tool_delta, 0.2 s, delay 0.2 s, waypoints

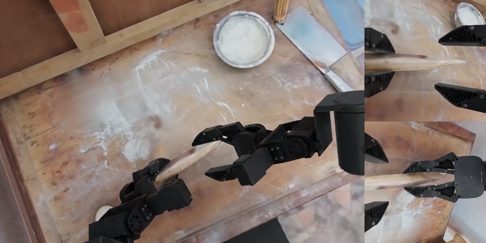R 42 955 147, -71 71 -5, -41 -35 85, 65. L -32 1005 119, 36 77 52, 48 33 -81, 32. Camera 1090, 0 97 22, 100 0 0

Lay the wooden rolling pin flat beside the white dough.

R507502443493501506501 L478524496499496474468
